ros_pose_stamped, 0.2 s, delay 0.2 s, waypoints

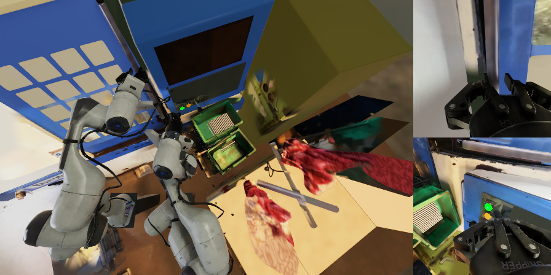R 480 -275 513, 86 -2 -51, 49 30 82, 0. L 654 -90 625, 93 10 -34, -11 99 -1, 40. Camera 157 -420 1206, 28 0 -96, 0 -100 0
right_pose: {position: {x: 0.4799, y: -0.2749, z: 0.5132}, orientation: {x: 0.518, y: 0.698, z: 0.288, w: 0.403}}
right_gripper: {position: 0.0000}
left_pose: {position: {x: 0.6540, y: -0.0897, z: 0.6247}, orientation: {x: -0.046, y: 0.818, z: 0.026, w: 0.573}}
left_gripper: {position: 0.0400}

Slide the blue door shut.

right_pose: {position: {x: 0.4799, y: -0.2796, z: 0.5183}, orientation: {x: 0.520, y: 0.692, z: 0.292, w: 0.407}}
right_gripper: {position: 0.0001}
left_pose: {position: {x: 0.6515, y: -0.0935, z: 0.6266}, orientation: {x: -0.039, y: 0.820, z: 0.026, w: 0.571}}
left_gripper: {position: 0.0402}
